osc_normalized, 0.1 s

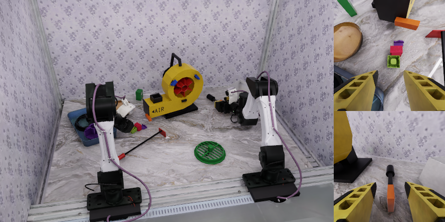R 538 -276 45, 92 37 -15, 37 -93 0, 56. L 392 237 56, 46 -45 -77, -77 -64 -9, 49. Camera -735 226 941, 80 -13 -58, -16 -99 0

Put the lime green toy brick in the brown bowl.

[-0.071, -0.030, 0.018, 0.000, 0.000, 0.000, -0.21, 0.012, -0.026, -0.040, -0.007, 0.031, -0.003, -0.05]
